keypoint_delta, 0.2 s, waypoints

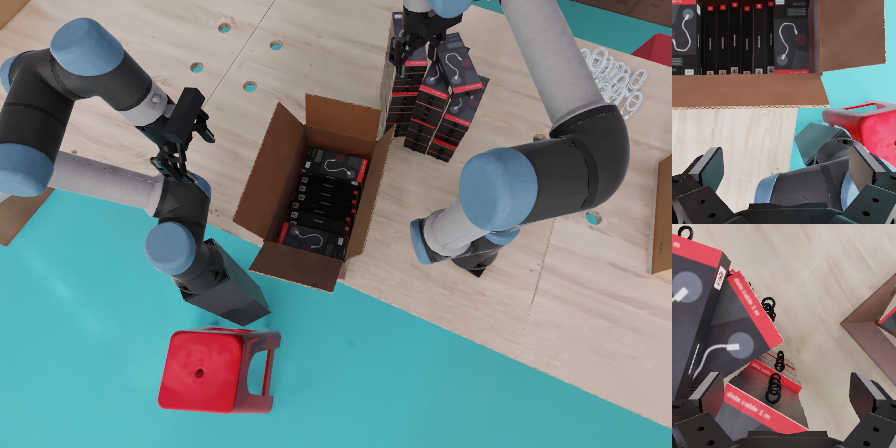R 189 764 692, 10 98 -17, -84 -1 -54, 85. L -272 686 391, 25 97 -6, -27 1 -96, 85. Camera 1122, -1 94 35, 100 1 0

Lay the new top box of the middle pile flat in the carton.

R595495543507498462474499512 L500500500499500496502500504
